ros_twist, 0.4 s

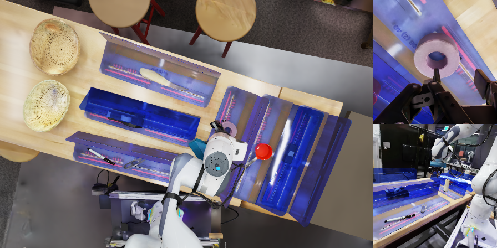R 460 -262 101, 10 -20 -97, 85 52 -2, 49. Camera 650 -110 1101, -16 0 -99, 0 -100 0

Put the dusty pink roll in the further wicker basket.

twist: {linear: {x: 0.004, y: -0.007, z: -0.028}, angular: {x: -0.01, y: 0.00, z: -0.01}}
gripper: {position: 0.049}
